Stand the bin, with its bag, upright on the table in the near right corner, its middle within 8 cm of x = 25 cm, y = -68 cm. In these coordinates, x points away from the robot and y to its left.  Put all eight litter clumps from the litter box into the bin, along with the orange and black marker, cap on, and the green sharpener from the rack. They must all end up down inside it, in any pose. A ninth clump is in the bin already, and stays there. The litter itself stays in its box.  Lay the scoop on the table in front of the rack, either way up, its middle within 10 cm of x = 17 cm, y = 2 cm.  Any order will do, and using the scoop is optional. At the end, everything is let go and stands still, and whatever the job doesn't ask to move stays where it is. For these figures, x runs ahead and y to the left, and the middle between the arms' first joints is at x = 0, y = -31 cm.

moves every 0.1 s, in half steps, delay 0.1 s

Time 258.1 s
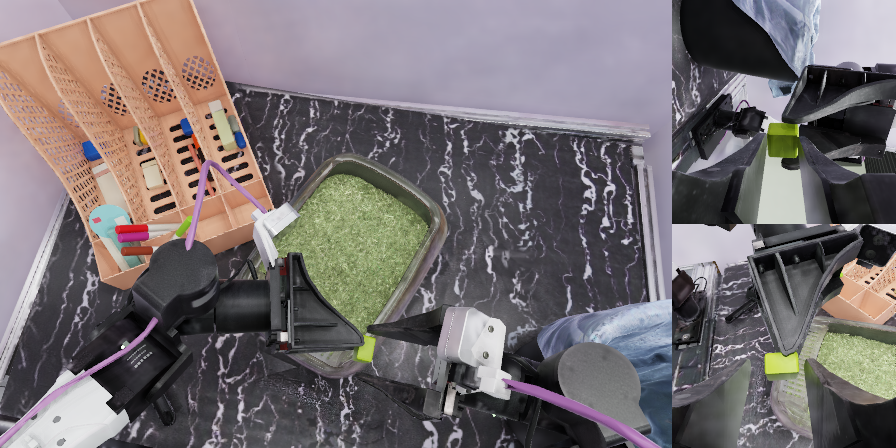C571 R509619255404512527528510596047 L508623259597522508522403504025

hold
R502502500500500500460
R502502500500500500460
R502502500500500500466
R499502496500498500475
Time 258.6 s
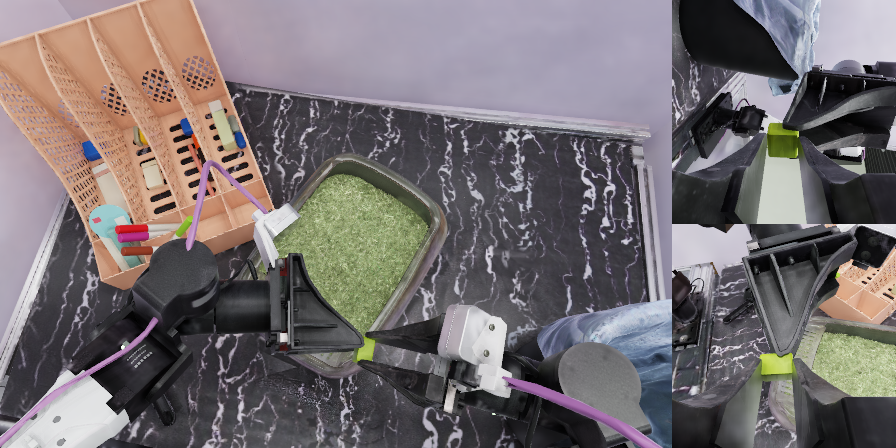C571 R509619255405512528529510595026 L508623258597522507522403504025

R499502496500498500475
R499502496500498500475
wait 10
L500500500500500500521
L500500500500500500521
L500500500500500500520
hold
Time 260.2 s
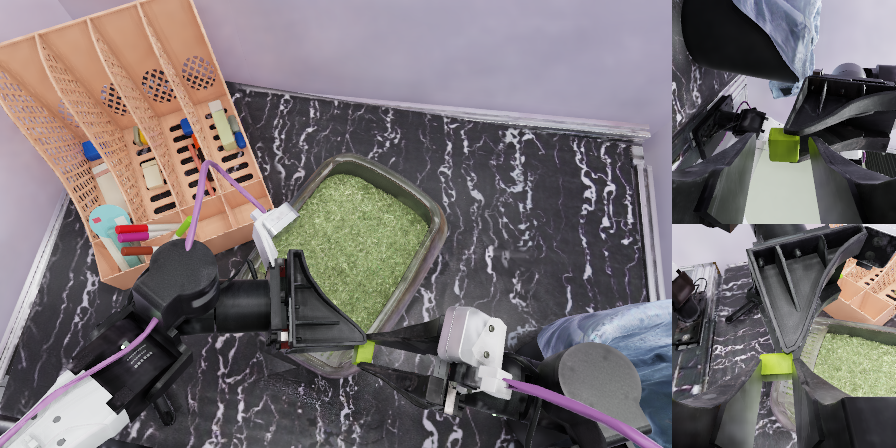C571 R508619255404511526527510596026 L508623259597523508522403504045

R503502504 L499498496
R503502504 L499498496
R503502504 L499498496
R501504504 L499498496
R501502504 L499498496
R501502504 L473492494
R503502504 L447488494
R530494496 L412486505501496510500
R557484488500504498490 L387480512507492517500
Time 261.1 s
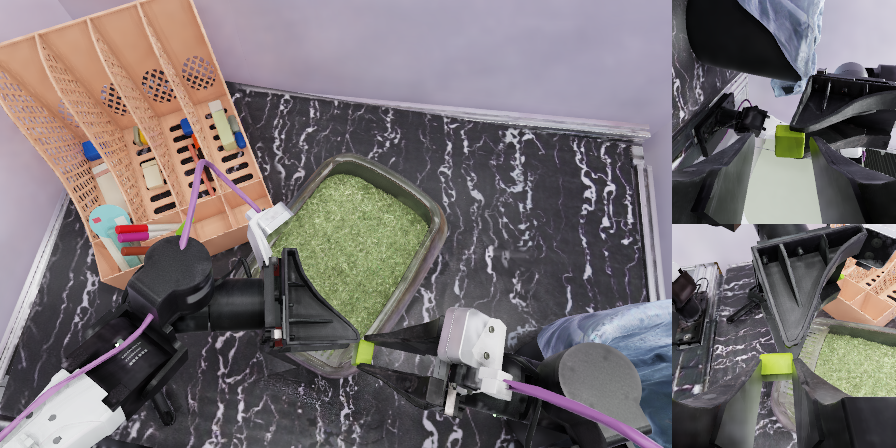C571 R509619255404511526527510596026 L502624260596525509524403506045

R592474481495516491490 L393488528511486535500
R611466470488524484490 L409496541515482546500
R611466468480534475490 L425508551514478557500
R605468471473542470490 L426530559511472565500
R601486473467548464490 L419550570508466570494
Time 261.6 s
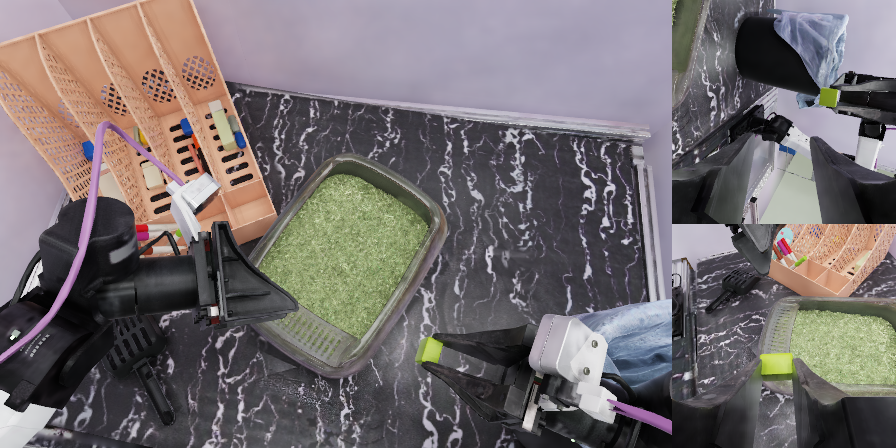C571 R529611254413520545548507588026 L486621270587544524545411501045

R606502477460556463490 L414556575509464574494
R612508480458560462490 L410550578511462573493
R614506479460562461490 L411540580513462573500
R616506477460564463490 L407534580515460573500
R618510477459566466490 L405530583515460573500
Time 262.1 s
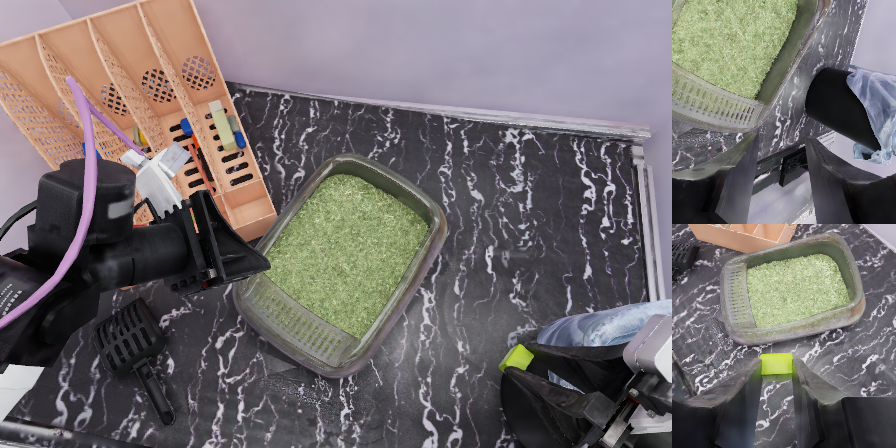C571 R549606253441544568577506563026 L474630284556571542576435509038

R621514470459570472490 L403528583517460572500
R623514468460572477490 L403524583517460572500
R620516460463574485490 L403522583517460572494
R617514457465576493490 L405518581519460572494
R611514456469578498490 L400516591521462572494
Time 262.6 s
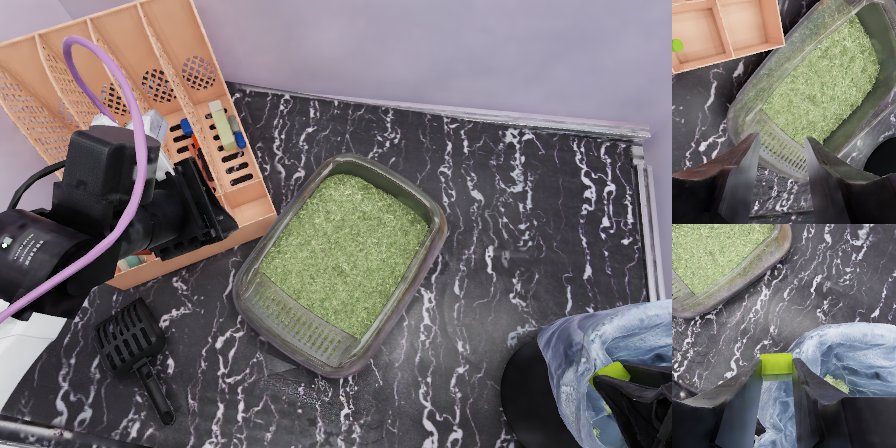C571 R571607249481564574597502524026 L460637298515582555592468523033

R609512454472578500490 L396516602522462570500
R605526457472578502490 L395518626526474551500
R605540457472578502490 L400520644529486532500
R586588465470564504490 L404518663531502508500
R567634472471552506490 L414514676535512493500
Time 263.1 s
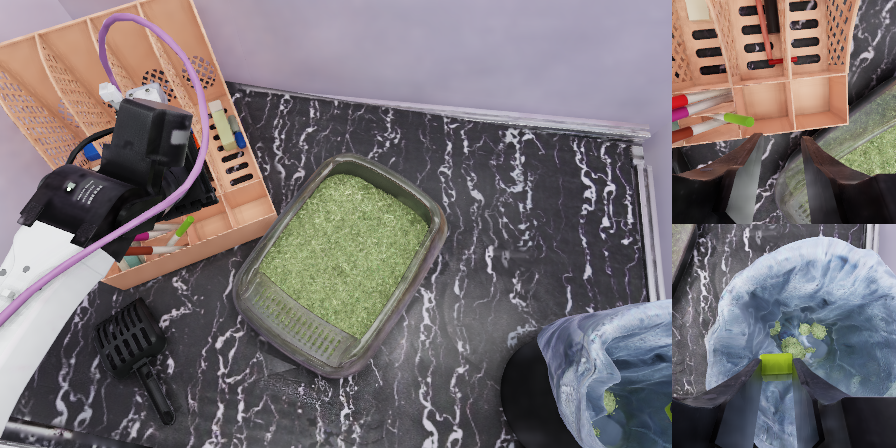C571 R591612242514576564598501478026 L444647318486579560595492532031

R538672484473532508490 L445526653532518487487
R524666499482520505490 L474538627528520486487
R516644510494512501490 L498534587525516490485
R512632514498508498490 L509532559519512493493
R510620513498506498490 L507516537516506496495
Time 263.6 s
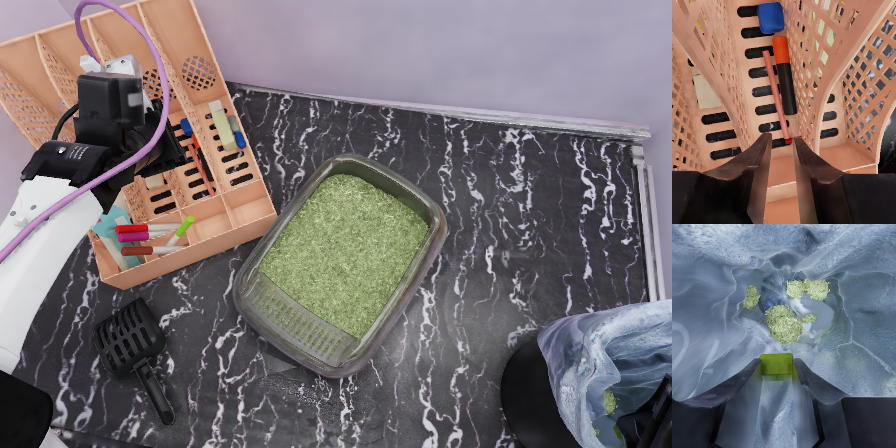C571 R594650236514590542594501466026 L435659337496574567596484524013

R507612509496504501490 L504500528512502498500
R505598509494504501490 L499490522510500499500
R503594508490502503490 L498488516510498499500
R503578508490502503490 L496490515508498499500
R501566506492502501490 L496492513508498499500
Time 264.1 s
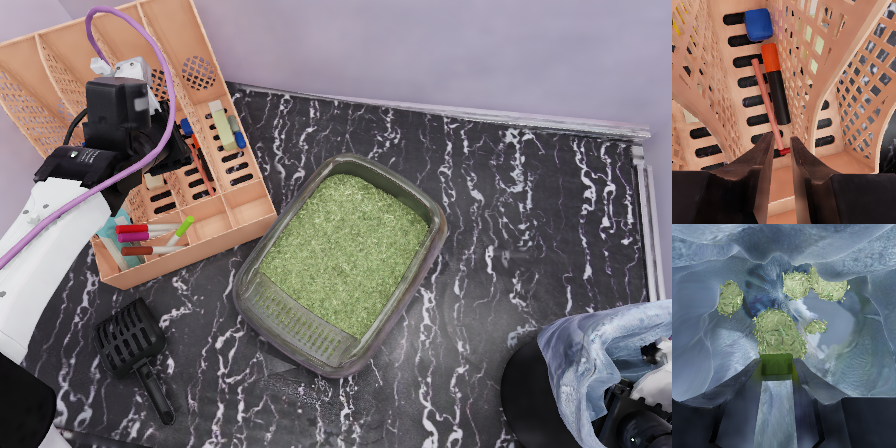C571 R594671234512593534594501465026 L436660339498572570596482522013

R499542506496502501516 L495494511
R491542493491502505516 L495496507
R481538483487502510515 L494498503
R486518490493502507500 L496500501
R490502499 L496502499
